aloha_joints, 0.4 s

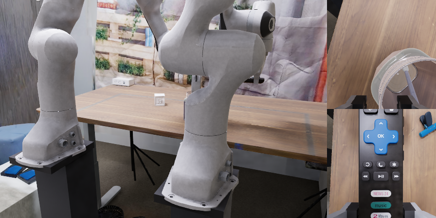R joints 0 1 -9 -141 0 142 -56, 473 -322 205, 1 0 -100, 100 4 1, 41. L joints -31 21 -6 -127 5 149 -101, 440 -88 122, 1 0 -100, 96 26 1, 30. Camera -679 -429 417, 88 39 -29, 40 -92 0
[-0.548, 0.373, -0.106, -2.214, 0.081, 2.592, -1.766, 0.39, 0.001, 0.014, -0.151, -2.461, 0.006, 2.477, -0.978, 0.52]

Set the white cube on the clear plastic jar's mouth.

[-0.473, 0.259, -0.103, -2.201, 0.040, 2.455, -1.662, 0.46, 0.001, 0.014, -0.151, -2.461, 0.006, 2.477, -0.978, 0.00]
